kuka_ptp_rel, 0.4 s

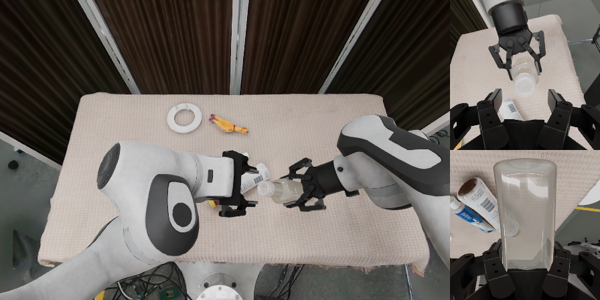R joints 3 0 -7 -143 47 115 -7, 396 -138 164, -19 68 -71, -96 -27 0, 56. L joints -36 -27 5 -158 -65 150 68, 366 -33 275, 19 -68 -71, -98 -6 -20, 61. Camera 199 15 841, 40 4 -91, 13 -99 1

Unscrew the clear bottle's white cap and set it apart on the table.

R: GRIP(16.1)
L: PTP_REL {A1 -2.69, A2 4.82, A3 0.07, A4 2.00, A5 -6.24, A6 2.42, A7 4.83}
L: GRIP(54.0)
